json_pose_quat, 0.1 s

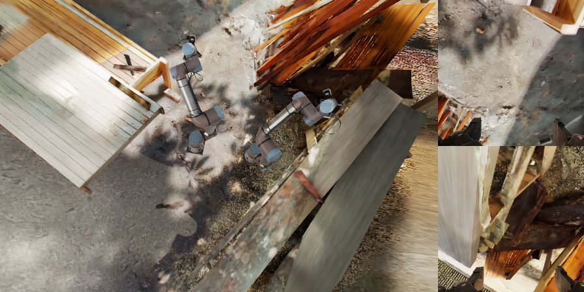R 200 -663 477, 61 -48 -63, 27 87 -41, 88. L 496 381 393, 67 2 -75, 32 90 30, 87. Camera -804 84 1822, 37 -1 -93, 16 -98 8
{"right": {"position": [0.200, -0.663, 0.477], "rotation": [0.355, 0.054, 0.900, -0.246], "gripper": 0.088}, "left": {"position": [0.496, 0.381, 0.393], "rotation": [0.346, 0.209, 0.911, 0.088], "gripper": 0.087}}

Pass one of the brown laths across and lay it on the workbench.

{"right": {"rotation": [0.356, 0.053, 0.900, -0.246], "gripper": 0.087}, "left": {"position": [0.465, 0.505, 0.361], "rotation": [0.313, 0.047, 0.946, 0.073]}}
